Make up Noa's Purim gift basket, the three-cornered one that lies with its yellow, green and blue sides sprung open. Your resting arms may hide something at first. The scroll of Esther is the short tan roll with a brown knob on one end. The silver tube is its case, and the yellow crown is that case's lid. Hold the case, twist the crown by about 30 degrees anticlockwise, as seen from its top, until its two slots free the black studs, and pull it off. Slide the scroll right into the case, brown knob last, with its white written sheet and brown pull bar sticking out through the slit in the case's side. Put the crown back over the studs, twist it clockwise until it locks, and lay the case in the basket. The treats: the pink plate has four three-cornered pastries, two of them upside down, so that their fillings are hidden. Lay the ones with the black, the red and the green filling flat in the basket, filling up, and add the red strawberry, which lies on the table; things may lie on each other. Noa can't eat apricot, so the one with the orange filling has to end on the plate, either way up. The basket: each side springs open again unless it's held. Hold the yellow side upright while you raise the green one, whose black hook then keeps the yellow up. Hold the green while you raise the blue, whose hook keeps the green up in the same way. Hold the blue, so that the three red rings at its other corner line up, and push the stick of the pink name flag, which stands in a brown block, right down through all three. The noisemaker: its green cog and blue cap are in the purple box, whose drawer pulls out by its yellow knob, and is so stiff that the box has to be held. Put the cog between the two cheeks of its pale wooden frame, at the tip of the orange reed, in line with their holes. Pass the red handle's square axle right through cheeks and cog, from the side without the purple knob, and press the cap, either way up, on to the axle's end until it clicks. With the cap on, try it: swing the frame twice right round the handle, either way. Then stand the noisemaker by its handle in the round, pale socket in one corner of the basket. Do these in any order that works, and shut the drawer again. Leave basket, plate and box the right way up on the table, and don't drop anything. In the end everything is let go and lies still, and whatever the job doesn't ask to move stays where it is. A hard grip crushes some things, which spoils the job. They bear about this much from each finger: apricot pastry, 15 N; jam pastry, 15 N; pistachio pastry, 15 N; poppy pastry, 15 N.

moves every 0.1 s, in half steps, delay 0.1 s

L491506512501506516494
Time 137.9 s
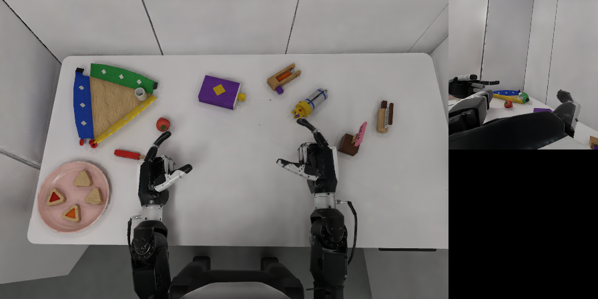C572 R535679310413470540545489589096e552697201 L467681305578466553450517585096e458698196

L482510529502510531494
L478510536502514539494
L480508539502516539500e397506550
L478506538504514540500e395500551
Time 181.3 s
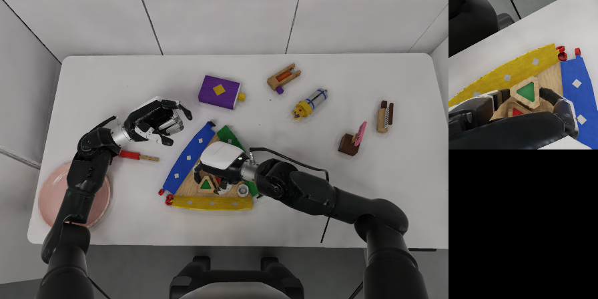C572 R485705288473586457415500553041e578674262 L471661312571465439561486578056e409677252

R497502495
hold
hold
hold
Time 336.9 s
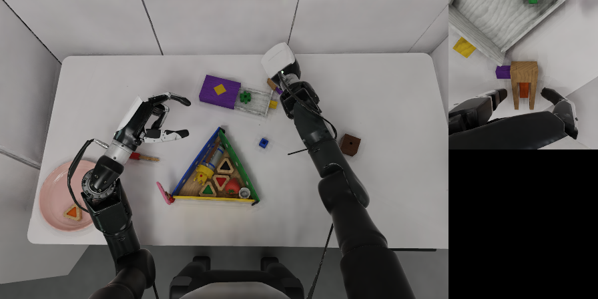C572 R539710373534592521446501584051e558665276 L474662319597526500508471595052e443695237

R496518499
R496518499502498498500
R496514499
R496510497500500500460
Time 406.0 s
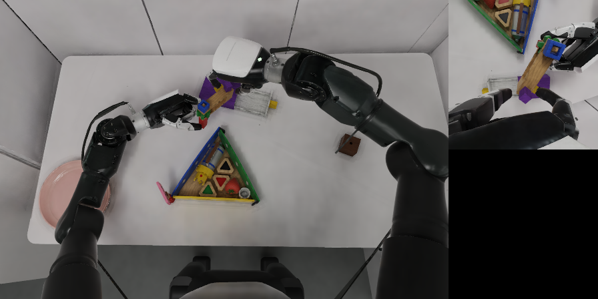C572 R499665339490599503406489532035e582634286 L482687326583515447554501584014e417674261

R495510513
R496506507502498500462
R499502504502498500462e499488504
R500500502500500500488e502488502
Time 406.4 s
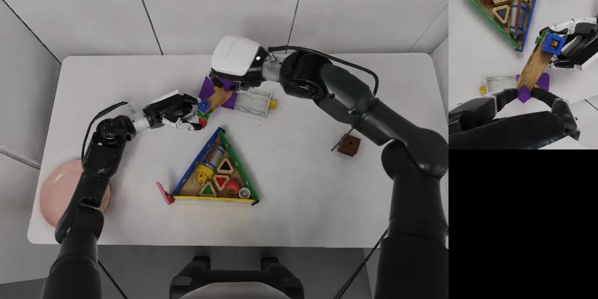C572 R498667341490599504406489531017e580635286 L482687326583515447554501584014e417674261

R500502500498500498487
R500502500498500498487
hold
hold
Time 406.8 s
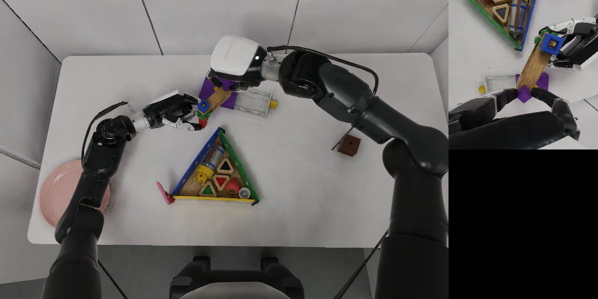C572 R498667341490599504405489531017e580633287 L482688326583515447554501584014e417674261

hold
hold
R475496513498500502490
R449490528497502505490
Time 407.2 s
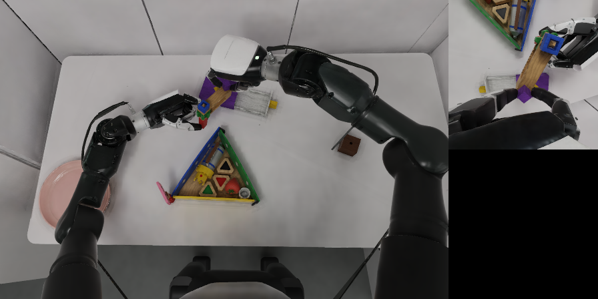C572 R498667341490599504406489531017e579633287 L482688326583515447554501584014e417674261

R450488526
R441488516
R432486514500500500490
R443488508e452478514
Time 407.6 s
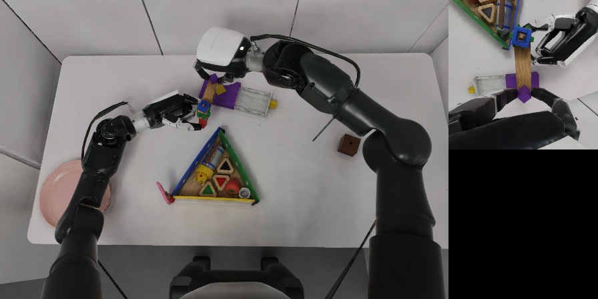C572 R489666346489599502406489533017e570632290 L481688326583515447553501584014e417674261

R442486492
R437486481
R441488479
R440492463
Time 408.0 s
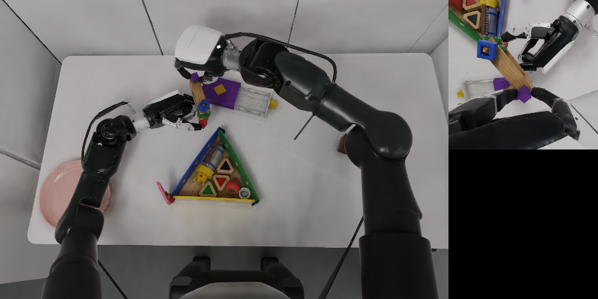C572 R478664344489599502406489533017e562630292 L482687326583515447554501584014e417674261

R444496454
R457498460
R464500447
R472500441
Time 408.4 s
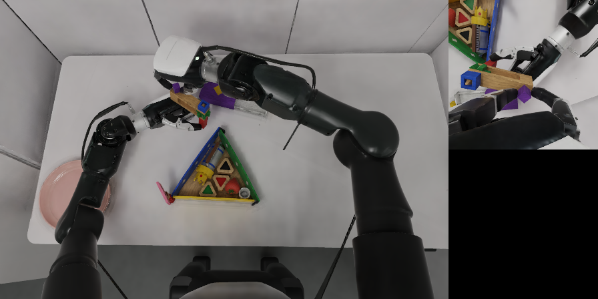C572 R469663337489599502406489533017e558630292 L481688326583515447553501584014e417674261

R478500448
R490504443
R498504432
R501506445
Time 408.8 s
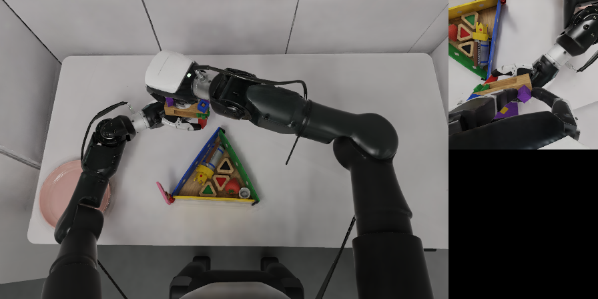C572 R466662327489599503406489533017e559632292 L481688327584515447553501585014e417674261

R514508446e519536488
R525508440e528546483
R519508447
R532508456
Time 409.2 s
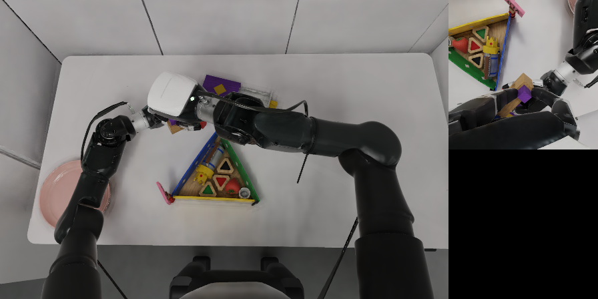C572 R469663317490599503406489532017e563638290 L481688326583515447553501585014e417674261

R548510455
R541510462e530552476
R549508471e535560469
R559508474497500505490
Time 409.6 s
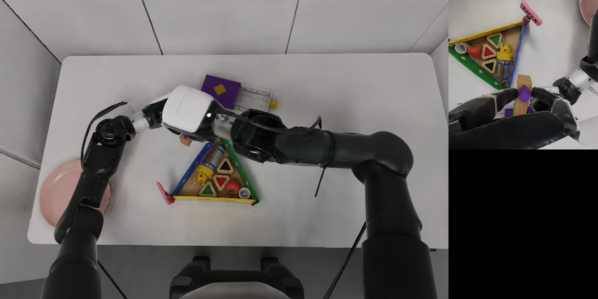C572 R477664310490599504406489532017e570643287 L481688326583515447553501584014e417674261

R547506481
R552508497
R562508505e546534465
R554508507e534538466
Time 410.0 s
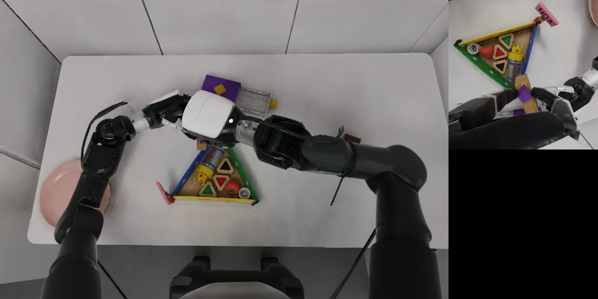C572 R486665307488599503406488531017e578648282 L481688326583515447554501584014e417674261

R551510521
R556510534
R552510535
R547506549498506500490
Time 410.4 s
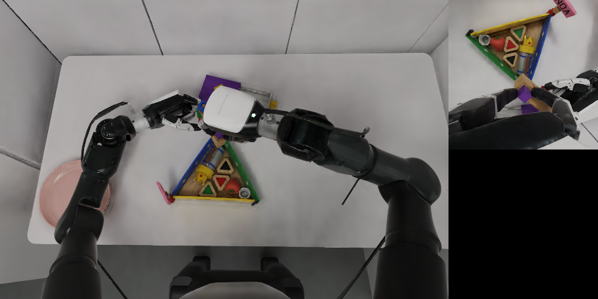C572 R496666311487599503406487531017e585651277 L481688326583515447554501584014e417674261

R543502558
R532502552
R526500563
R514498570
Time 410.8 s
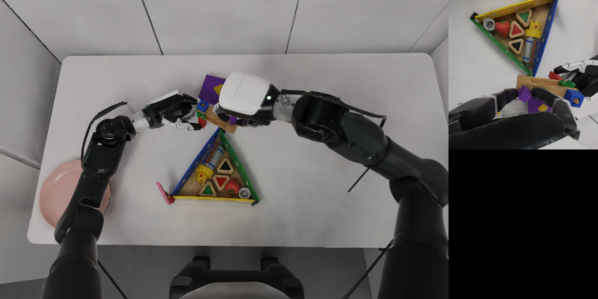C572 R502667320487599502406488531017e588649277 L481688327584515447553501585014e417674261

R508498557
R496500558
R482500564502498498490
R483502550
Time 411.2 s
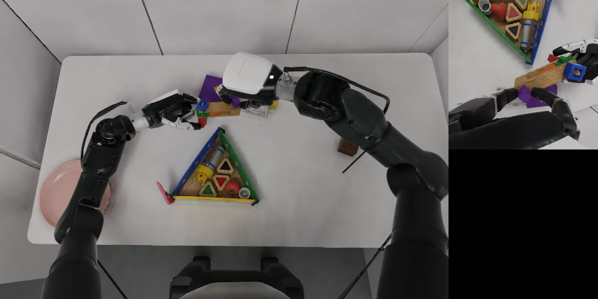C572 R503666331488599502406488532017e585645280 L481687327584515447553501585014e417674261

R472498545
R458496553e450464532
R463496541e459464528
R455494531
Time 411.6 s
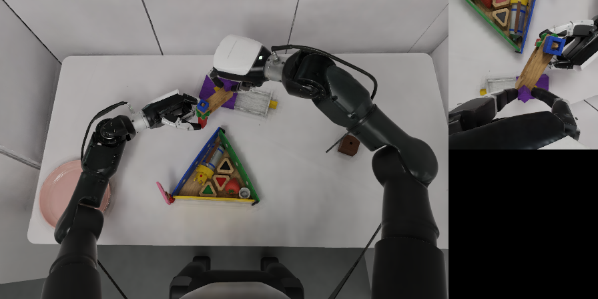C572 R498666341488599502406488532017e577641285 L481688327584515447553501585014e417674261

R440490530
R448492522
R441492508502500498490
R432492504e448476516
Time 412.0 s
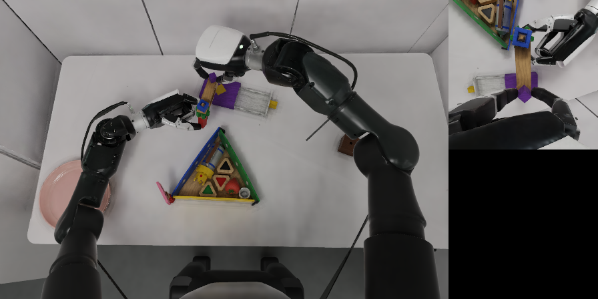C572 R489665345489599502406489532017e568637289 L481687327584515447553501585014e417674261

R445494501e461474512
R448494487
R440492475
R446492474
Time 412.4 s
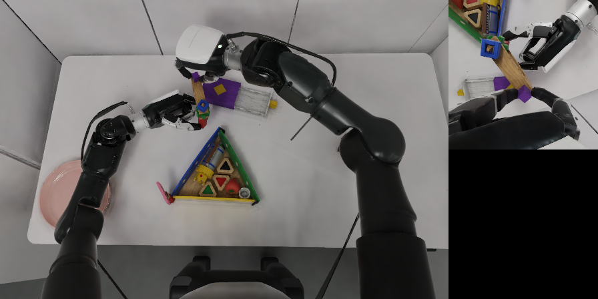C572 R479664345489599503406489533017e561634291 L481687326583515447554501584014e417674261

R444494455
R450498448
R464500460
R470500447
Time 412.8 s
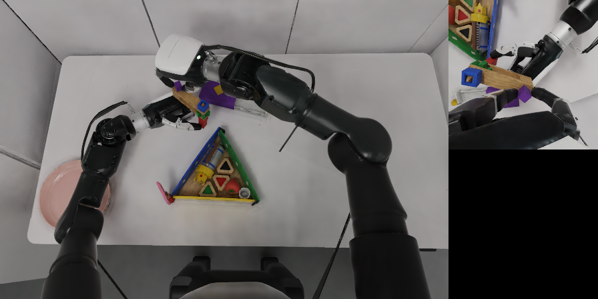C572 R469663337489599503406489533017e557635291 L481687326583515447554501584014e417674261

R478502438
R484502448
R497504444500498502490
R507504436
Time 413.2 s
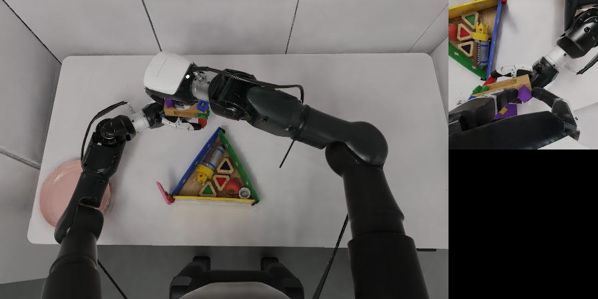C572 R466663327489599503406489532017e557638290 L481687327584515447553501585014e417674261

R507504448
R519506449
R532508443e527546479
R526508452e517550477
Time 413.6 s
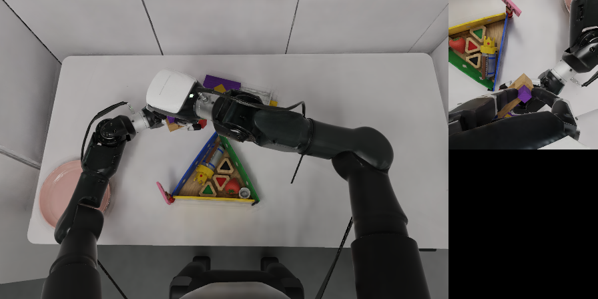C572 R468663317489599503406488532017e561642289 L481688326584515447553501585014e417674261

R538512457
R554510458
R545510469
R552508478e531550468
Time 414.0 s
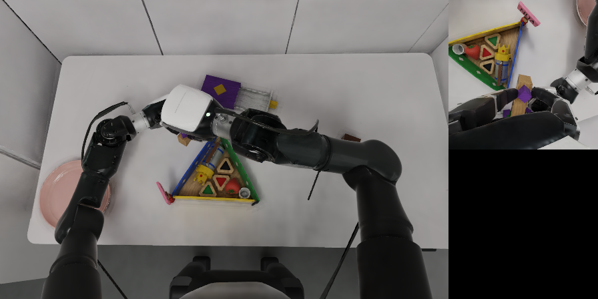C572 R476664310488599504406488532017e567649285 L481688326583515447554501584014e417674261

R563506483498500502490e541556460
R546508487
R550508504
R562510515
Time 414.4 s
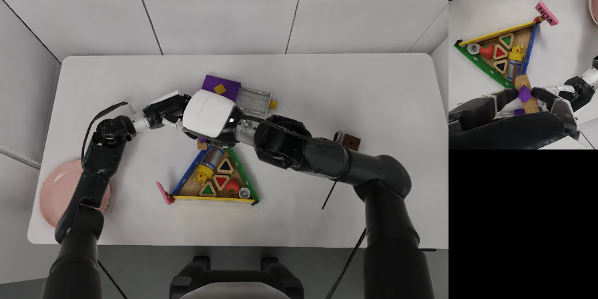C572 R485665307488599503406487532017e574655280 L482688326583515447554501584014e417674261

R558510516e542516474
R555510530e536512477
R555508540
R547508539
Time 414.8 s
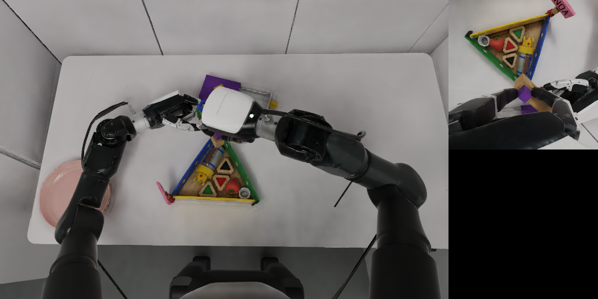C572 R495666310487599503406487530017e581656276 L482688326583515447554501584014e417674261

R540506551
R534502560
R528500553
R518500561
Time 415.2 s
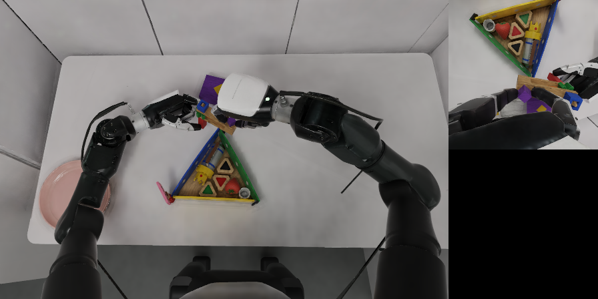C572 R502667319487599502406487531017e585653276 L481688327584515447553502585014e417674261

R506500569
R505502556
R489500553e482466525
R477498561e470456535
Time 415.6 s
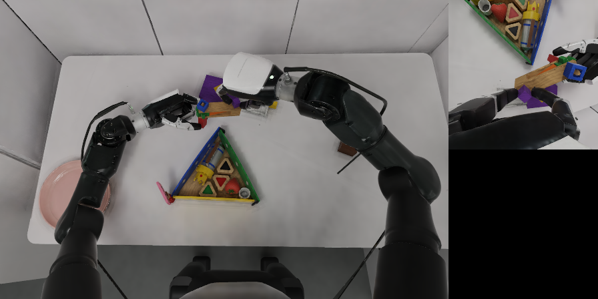C572 R503666330487599502406487533017e583649279 L481688327584515447553501585014e417674261

R481500549
R471498541
R465496540
R460496536502500498490
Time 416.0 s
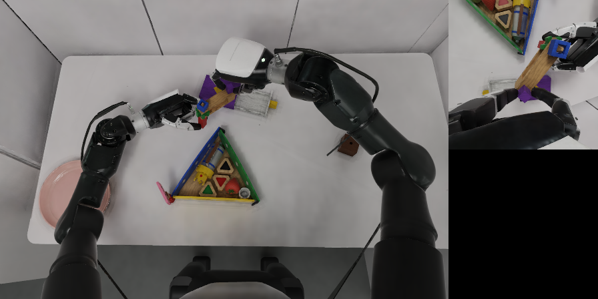C572 R499666339488599502406488533017e578644284 L481688327584515447553501585014e417674261

R473496523e478468518
R475496513e487466516
R478498510
R477496512
